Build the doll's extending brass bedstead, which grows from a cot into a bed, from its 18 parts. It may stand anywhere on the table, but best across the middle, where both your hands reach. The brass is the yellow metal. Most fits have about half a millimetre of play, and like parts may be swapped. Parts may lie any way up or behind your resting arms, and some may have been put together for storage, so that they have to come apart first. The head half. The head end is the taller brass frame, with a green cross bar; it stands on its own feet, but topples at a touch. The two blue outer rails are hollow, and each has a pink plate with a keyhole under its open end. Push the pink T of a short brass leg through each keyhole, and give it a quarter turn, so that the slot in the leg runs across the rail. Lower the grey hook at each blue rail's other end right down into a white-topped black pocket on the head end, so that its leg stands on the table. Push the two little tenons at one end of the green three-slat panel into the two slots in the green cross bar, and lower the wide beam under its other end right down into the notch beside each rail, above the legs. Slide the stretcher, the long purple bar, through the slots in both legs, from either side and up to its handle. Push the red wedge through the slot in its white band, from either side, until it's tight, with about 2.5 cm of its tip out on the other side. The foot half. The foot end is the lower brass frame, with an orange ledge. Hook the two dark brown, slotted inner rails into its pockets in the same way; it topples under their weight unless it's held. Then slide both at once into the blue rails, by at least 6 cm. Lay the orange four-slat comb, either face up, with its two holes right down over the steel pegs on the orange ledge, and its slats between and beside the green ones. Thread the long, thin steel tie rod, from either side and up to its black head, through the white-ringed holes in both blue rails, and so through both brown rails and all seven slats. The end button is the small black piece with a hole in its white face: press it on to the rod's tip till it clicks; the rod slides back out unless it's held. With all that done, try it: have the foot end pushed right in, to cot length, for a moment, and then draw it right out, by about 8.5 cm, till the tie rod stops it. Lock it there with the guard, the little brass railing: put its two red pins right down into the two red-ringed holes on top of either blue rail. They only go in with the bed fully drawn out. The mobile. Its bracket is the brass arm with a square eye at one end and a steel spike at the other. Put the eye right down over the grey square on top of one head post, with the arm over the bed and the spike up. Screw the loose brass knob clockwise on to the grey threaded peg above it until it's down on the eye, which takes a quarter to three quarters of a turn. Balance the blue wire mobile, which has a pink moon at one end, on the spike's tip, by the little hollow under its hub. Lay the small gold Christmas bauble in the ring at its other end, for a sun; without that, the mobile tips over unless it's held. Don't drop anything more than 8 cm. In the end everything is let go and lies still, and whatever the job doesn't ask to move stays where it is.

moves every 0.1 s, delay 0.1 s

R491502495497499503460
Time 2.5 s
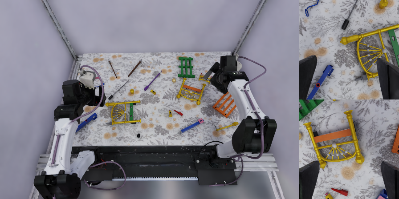C560 R576694386516577561579528445085 L426685365522558579597497476086

R481504489493499505460
R455503490489494509465
R432501493487490512492
R415499496486487514495
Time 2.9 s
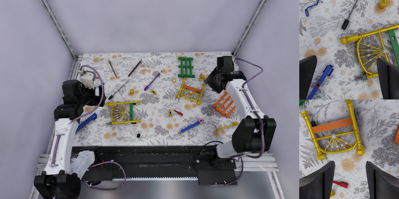C560 R563697383506585553581526448040 L426685365522558579597497476086

R410499495485487515500
R411503487483489514500
R413506482481490512500
R415509474480491510500
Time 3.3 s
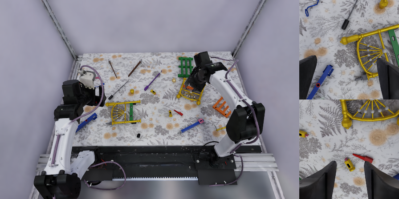C560 R536700380489592537586527457040 L426685365522558579597497476086

R416509468479491508500
R420511461479492506500
R422511457478493505500
R427513451478494503500
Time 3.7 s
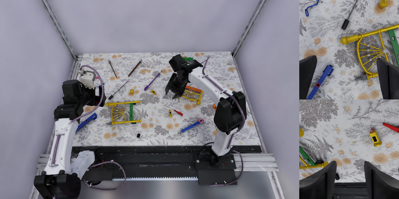C560 R513705371482597518590524463040 L426685365522558579597497476086

R430514447478494501500
R434517442478495499500
R437518438478495497500
R442521435480495496500
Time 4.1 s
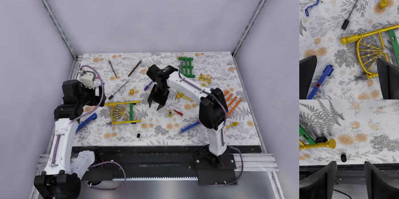C560 R492712355483598497594515468040 L426685365522558579597497476086

R446523434481495495500
R460523441485496494500
R471521451488497494500
R486511471493500496500
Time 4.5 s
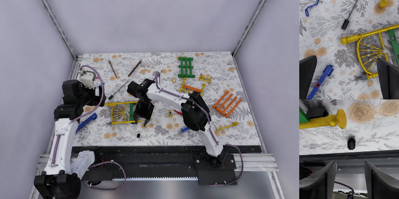C560 R477722335490598481597505476040 L426685365522558579597497476086

R494502486496501498500
R498495498498503499500
R500495500498503499500
R500495500498502499500
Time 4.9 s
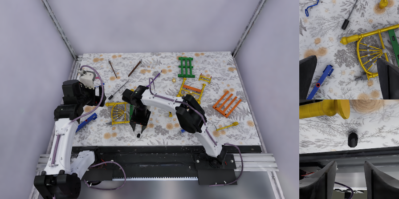C560 R475724331492597479597503477040 L426685365522558579597497476086

R500495500
R500495500
R500497500
hold
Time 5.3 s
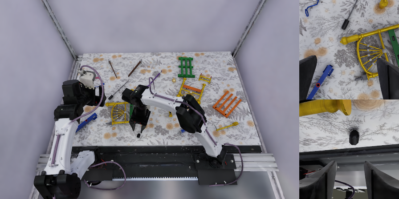C560 R475723332491597478597503475040 L426685365522558579597497476086

hold
hold
hold
hold
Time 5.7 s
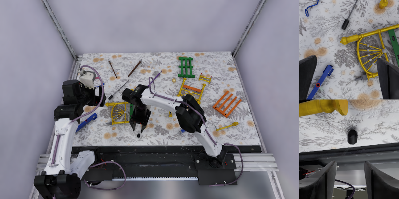C560 R475723331492597477597502475040 L426685365522558579597497476086

hold
R496503502502501502500
R494506503503502503500
R494517500503502502500
R496524496502501500500
R500527493
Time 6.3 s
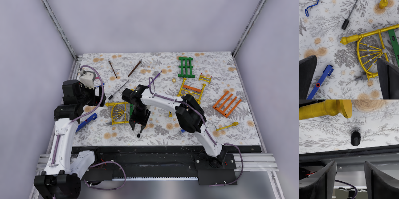C560 R474726332491597478596503473040 L426685365522558579597497476086

R500525493
R501525493501500499500
R500523492
R500521492
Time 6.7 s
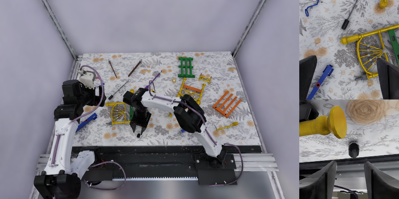C560 R475730331491597478596502471040 L426685365522558579597497476086

R501519492501499498500
R502519492
R503519492500498497500
R505518491500498497500
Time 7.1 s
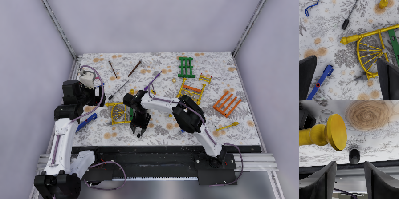C560 R475733330491597478596502471040 L426685365522558579597497476086

R505516492500498497500
R505513492
R504511493
R504510494
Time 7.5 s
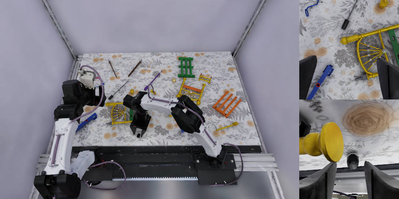C560 R475734330492597477596501472040 L426685365522558579597497476086

R504510494
R504510494
R503508494
R502505497
R501502500
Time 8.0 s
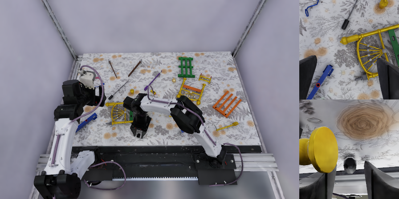C560 R476736327494597477596500473040 L426685365522558579597497476086

R501501502
R501500502
hold
R501500501500501500460
